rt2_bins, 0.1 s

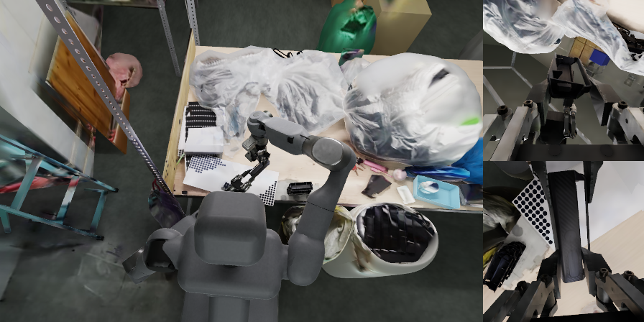R 487 -98 185, -10 -14 -99, 64 75 -17, 26. L 442 -57 167, 76 -65 1, 61 72 -34, 41. Camera -109 -20 1342, 46 2 -89, 9 -100 2

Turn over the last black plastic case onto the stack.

0 128 128 128 128 128 128 205 128 128 128 128 128 128 159
